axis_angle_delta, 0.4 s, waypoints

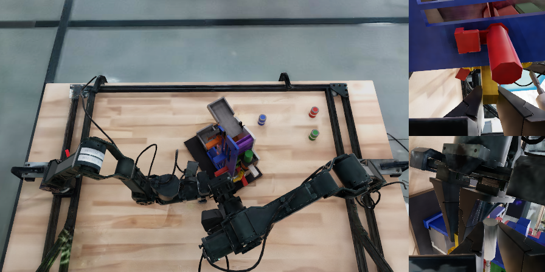R -48 -25 147, 75 30 -59, 50 31 81, 11. L -22 -46 100, 18 -98 -4, -8 -6 100, 12. Camera -310 11 1041, 43 1 -90, 0 -100 -1

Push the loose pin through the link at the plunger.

right position: 0.6 -0.5 -0.2; rotation: 0.01 1.00 -0.02 0.6; gripper: 0.0
left position: 0.0 0.0 0.0; gripper: 0.0
